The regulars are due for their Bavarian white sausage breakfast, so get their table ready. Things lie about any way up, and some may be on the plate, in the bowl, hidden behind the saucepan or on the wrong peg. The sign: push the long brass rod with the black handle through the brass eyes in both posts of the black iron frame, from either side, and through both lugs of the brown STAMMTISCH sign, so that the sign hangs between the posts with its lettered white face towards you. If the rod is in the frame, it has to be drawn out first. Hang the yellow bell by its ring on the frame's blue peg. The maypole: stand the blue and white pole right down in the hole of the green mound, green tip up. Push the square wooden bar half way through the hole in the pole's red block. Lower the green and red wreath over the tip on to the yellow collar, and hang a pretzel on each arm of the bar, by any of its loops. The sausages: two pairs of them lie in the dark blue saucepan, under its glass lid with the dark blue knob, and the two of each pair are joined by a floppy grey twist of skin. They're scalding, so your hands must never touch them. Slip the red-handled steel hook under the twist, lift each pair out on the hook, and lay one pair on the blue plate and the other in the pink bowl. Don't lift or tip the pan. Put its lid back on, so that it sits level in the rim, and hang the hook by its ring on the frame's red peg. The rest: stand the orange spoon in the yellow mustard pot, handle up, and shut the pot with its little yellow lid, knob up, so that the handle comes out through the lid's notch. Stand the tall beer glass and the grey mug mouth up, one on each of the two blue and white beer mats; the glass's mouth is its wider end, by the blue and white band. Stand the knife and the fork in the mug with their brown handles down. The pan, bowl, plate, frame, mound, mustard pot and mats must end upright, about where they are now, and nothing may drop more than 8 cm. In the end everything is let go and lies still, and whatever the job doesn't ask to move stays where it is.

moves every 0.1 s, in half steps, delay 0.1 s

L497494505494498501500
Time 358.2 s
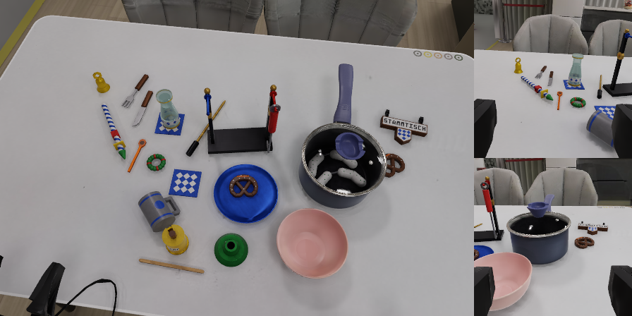C560 R559630262501513599600504498080 L423630282519509598598498481081

L495488509488496500500
L491476522478492501500
L487466534470488502500
L484462555466486501500
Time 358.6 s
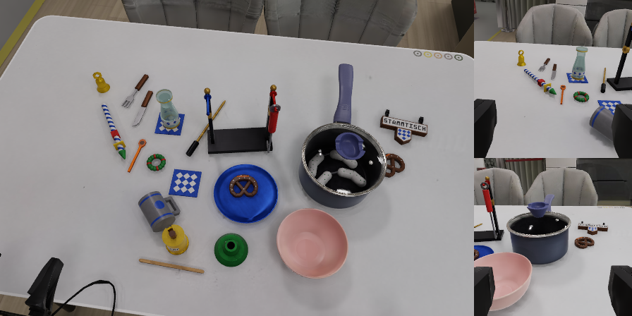C560 R559630262501513599600504498080 L422628284517518597599498483081

L482464569466484501500
L487472563474486500500
L488480567478486499493
L489486574478486501493
